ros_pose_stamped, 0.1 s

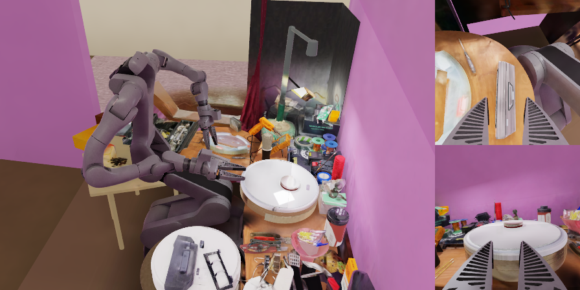R 481 -192 287, 99 -1 -12, -2 -100 -7, 54. L 291 264 119, 23 -31 -92, -41 -89 19, 74. Camera 505 -1552 1370, -8 82 -56, 99 10 0
right_pose: {position: {x: 0.4808, y: -0.1915, z: 0.2874}, orientation: {x: -0.748, y: 0.034, z: -0.662, w: 0.020}}
right_gripper: {position: 0.0538}
left_pose: {position: {x: 0.2910, y: 0.2636, z: 0.1189}, orientation: {x: 0.961, y: -0.194, z: 0.146, w: 0.129}}
left_gripper: {position: 0.0740}

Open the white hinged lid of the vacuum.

right_pose: {position: {x: 0.4861, y: -0.1885, z: 0.2948}, orientation: {x: -0.754, y: -0.010, z: -0.656, w: -0.030}}
right_gripper: {position: 0.0541}
left_pose: {position: {x: 0.2909, y: 0.2635, z: 0.1189}, orientation: {x: 0.961, y: -0.194, z: 0.146, w: 0.129}}
left_gripper: {position: 0.0735}
